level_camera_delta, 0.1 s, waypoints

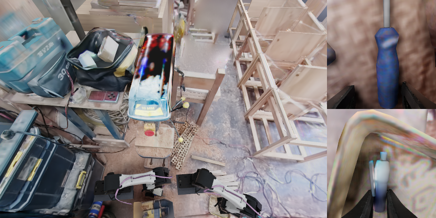R 450 1366 5, 23 97 2, 4 1 -100, 14. L -98 1386 95, 11 98 -17, -20 -14 -97, 46. Camera 1403, 0 83 55, 100 0 0

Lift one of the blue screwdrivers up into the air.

R500500500500500500513 L495502497498497501456
